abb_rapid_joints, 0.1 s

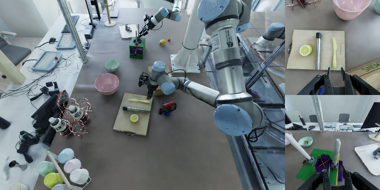R joints 18 -80 122 -76 59 72, 438 -225 176, 70 4 -71, 5 -100 0, 42. L joints -38 -76 -119 -120 -107 -56, 358 473 107, 17 -2 -99, -13 -99 0, 42. Camera 397 1114 1000, 1 -59 -81, -100 -2 1
T_ROB_R: MoveAbsJ [17.9,-80.2,122.2,-76.4,58.8,71.9], vmax, fine, tool0;
T_ROB_R: g_MoveTo 41.7;
T_ROB_L: MoveAbsJ [-38.3,-76.2,-119.3,-120.0,-107.3,-55.7], vmax, fine, tool0;
T_ROB_L: g_MoveTo 42.2;

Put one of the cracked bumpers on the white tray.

T_ROB_R: MoveAbsJ [19.7,-78.8,118.0,-73.0,60.3,70.8], vmax, fine, tool0;
T_ROB_R: g_MoveTo 42.3;
T_ROB_L: MoveAbsJ [-38.3,-76.2,-119.3,-120.1,-107.3,-55.7], vmax, fine, tool0;
